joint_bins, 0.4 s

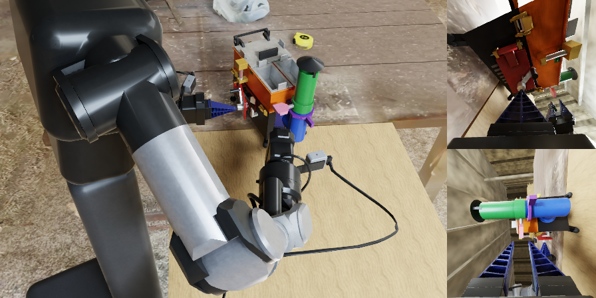R joints -18 -58 54 -91 -19 -44 25, 363 -94 179, 57 82 4, -1 6 -100, 33. L joints 5 31 -48 -89 50 -40 50, 344 92 85, 93 -36 1, -12 -29 95, 0. Camera -108 -718 895, 32 61 -73, 89 -46 0

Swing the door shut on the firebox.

128 128 128 128 128 128 128 79 127 119 131 130 134 129 127 0
